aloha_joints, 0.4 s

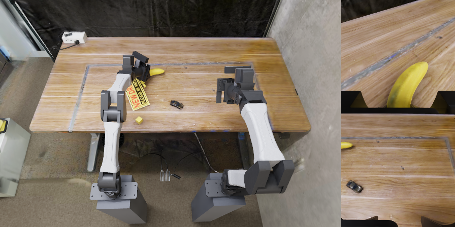R joints 0 72 71 -42 0 0, 333 -248 227, 73 1 -68, 1 -100 0, 74. L joints -4 153 128 -11 29 18, 656 128 20, 67 -54 -51, -62 -78 1, 33. Camera -195 25 965, 52 -3 -85, -3 -100 2
[-0.078, 2.670, 2.232, -0.184, 0.510, 0.323, 0.45, 0.002, 1.255, 1.237, -0.730, -0.007, -0.009, 1.00]

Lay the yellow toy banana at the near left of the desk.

[-0.073, 2.609, 2.237, -0.229, 0.506, 0.325, 0.00, 0.002, 1.255, 1.237, -0.730, -0.007, -0.009, 1.00]
